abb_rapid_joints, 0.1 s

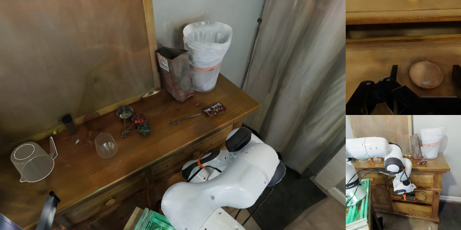R joints -19 89 23 -105 -10 200 -65, 476 165 -395, 20 39 -90, -83 56 6, 76. Camera -198 -13 860, 62 30 -73, 42 -91 -1
MoveAbsJ [-18.9,89.4,22.6,-105.2,-9.6,199.9,-65.2], vmax, fine, tool0;
g_MoveTo 76.0;

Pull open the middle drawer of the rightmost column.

g_MoveTo 72.3;
